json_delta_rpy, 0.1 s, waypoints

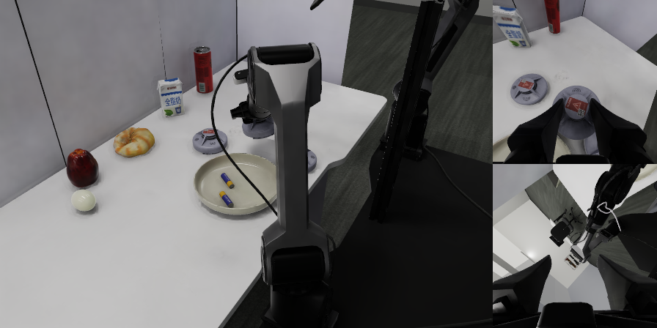R 179 -17 462, 5 90 -43, -65 -30 -70, 77. L 310 -100 116, 41 -57 -71, -70 -70 16, 43. Camera -159 683 651, 43 -67 -60, -84 -54 -1

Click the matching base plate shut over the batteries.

{"right": {"rotation": {"roll": -0.6, "pitch": -0.1, "yaw": 0.5}, "grip": 0.78}, "left": {"position": {"x": 8.3, "y": -22.0, "z": -31.9}, "rotation": {"roll": 3.4, "pitch": -10.0, "yaw": -8.2}, "grip": 0.21}}
